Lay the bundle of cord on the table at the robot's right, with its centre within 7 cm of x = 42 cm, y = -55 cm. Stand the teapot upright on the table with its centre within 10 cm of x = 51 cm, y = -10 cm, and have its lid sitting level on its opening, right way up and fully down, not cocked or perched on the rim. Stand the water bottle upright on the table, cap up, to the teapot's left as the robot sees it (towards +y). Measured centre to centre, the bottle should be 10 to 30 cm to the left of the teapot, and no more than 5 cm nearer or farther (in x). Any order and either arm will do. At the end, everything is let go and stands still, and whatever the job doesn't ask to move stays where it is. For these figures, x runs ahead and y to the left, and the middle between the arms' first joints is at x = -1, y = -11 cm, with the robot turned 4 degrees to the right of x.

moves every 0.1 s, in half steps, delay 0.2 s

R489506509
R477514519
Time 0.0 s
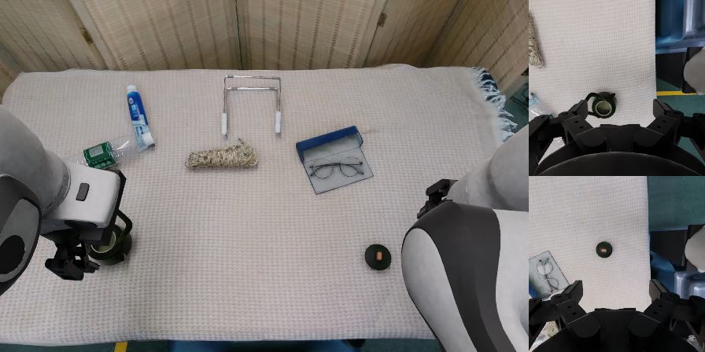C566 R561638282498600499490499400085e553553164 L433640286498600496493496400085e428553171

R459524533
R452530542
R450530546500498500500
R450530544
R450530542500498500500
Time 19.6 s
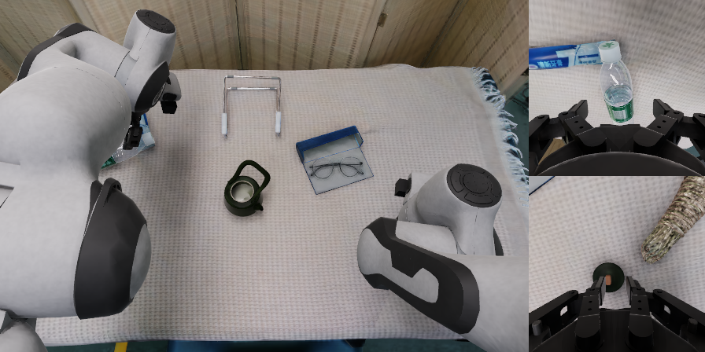C566 R567693295500600500598500479028e556547216 L412687363453587484531500405085e446575267

R491500493 L490506503
R493500493500498500500 L492506503
R491500491 L490506503
R487500490 L487506504
R487500490 L488506502
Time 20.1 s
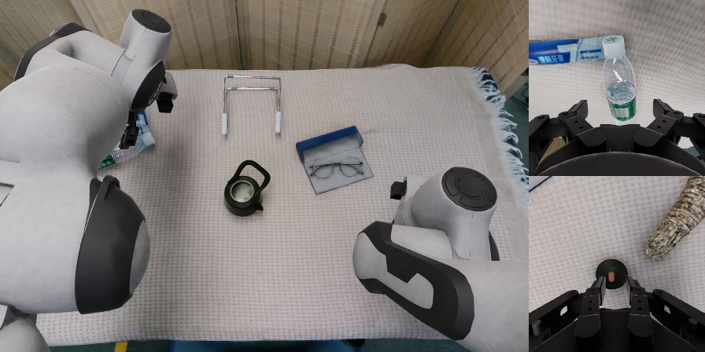C566 R565693293500600500598500481028e555547215 L409688364452586484532500405085e445576268

R489500493 L492506503
R495500493 L496506501
L500504502
hold
L500504498
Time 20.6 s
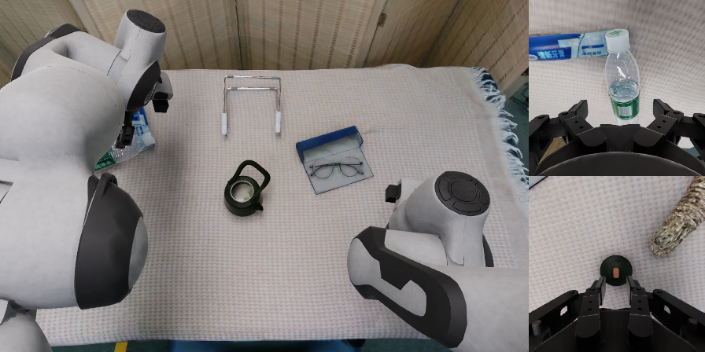C566 R563693292500600500598500482028e554546214 L407688364452586484532500405085e445577269

hold
hold
hold
hold
hold
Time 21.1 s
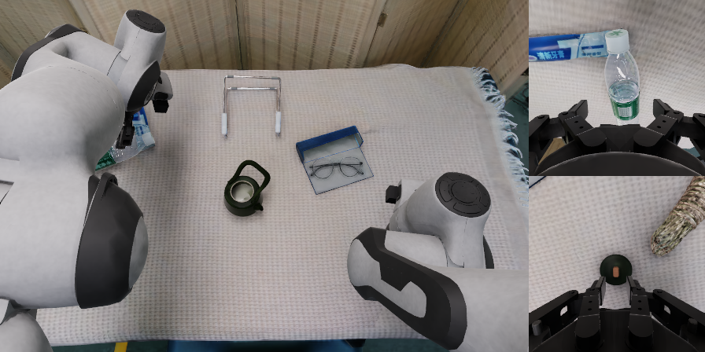C566 R563693292500600500598500482028e554546214 L407689364453587484532500405085e444577269

R500514500500498500500 L493512495500496500500
R500526500 L483524488500492500500
R502538502500496500500 L472542484500488500500
R501540504 L468552484500486500500
R501530504500498500500 L472550486500492500500
R502526502 L477542491
R502522502 L485530494
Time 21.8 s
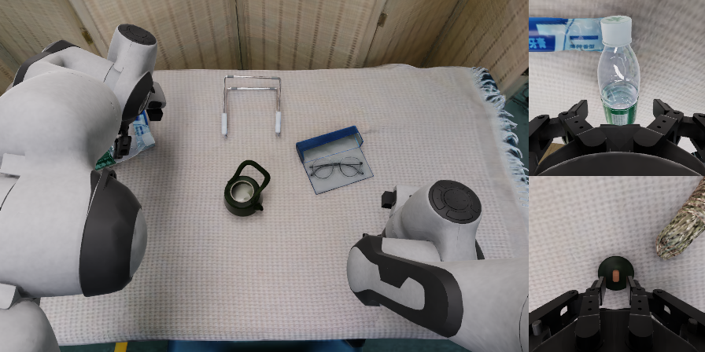C566 R563700291500600500599500484028e557548221 L401698361455587480540499408085e443580272

R502524502 L487522494
R501518504500498500472 L488520496
R502512502500498500472 L488520496
R502506502500500500475 L490516497500500502460
R500504502500500500484 L490514499500500502460
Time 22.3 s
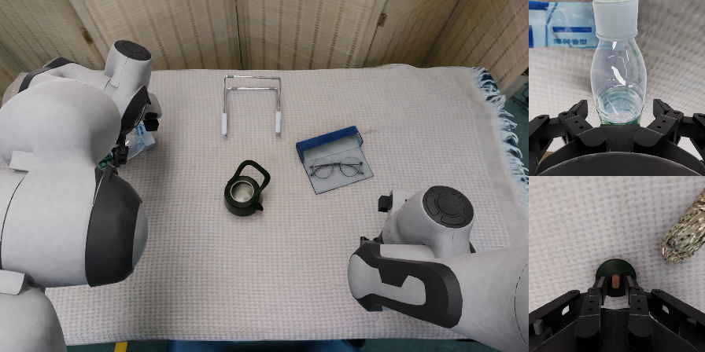C566 R563704291500600500599500485021e560550226 L397705359455587480540499408085e442583274

R500504502500500500490 L496506499500500502460
R500504500500500500490 L498502502502500502460
R500490500500500500490 L498498502502500502460
R500478500 L498498500500500500460
R500456500 L498494500500500500460
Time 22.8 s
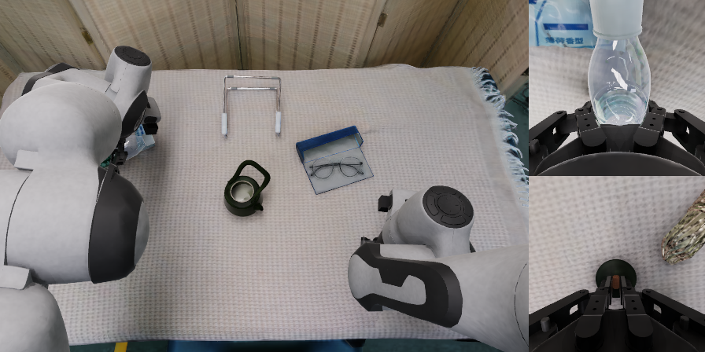C566 R563704292500600500599500485010e560550226 L396708359455587480540499408057e442584275

R498446498 L498490500500500500460
R500464498 L500490498
R498474498 L500470498
R498476500 L500450498
R498478500 L500450500
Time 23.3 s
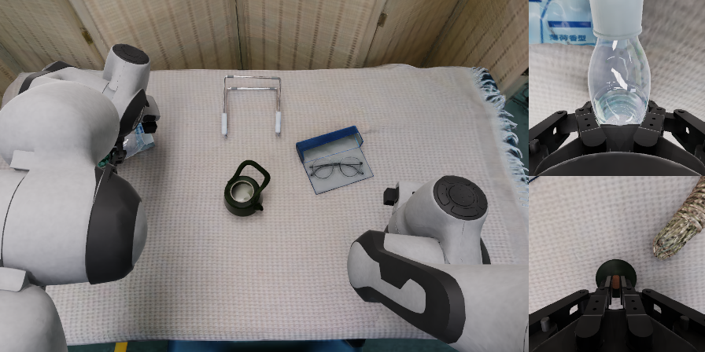C566 R563695292500600500599500485010e555547216 L396706359455587480540500408057e441583274

R498488500 L499472496
R498504498 L499494496
L498490500
L500480502
L498484500
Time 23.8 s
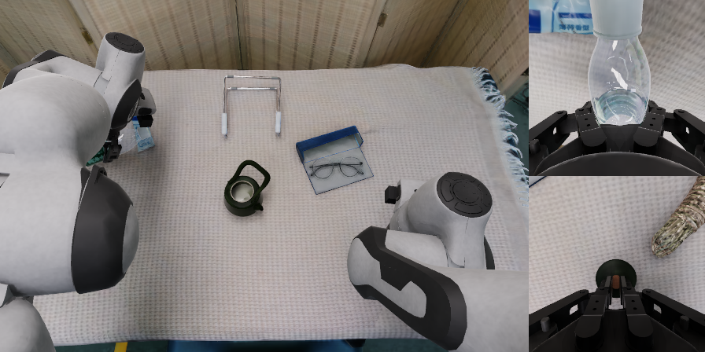C566 R563692291500600500599500485010e554546213 L396699358455587480540499408057e441579272

L498494498
hold
hold
hold
hold
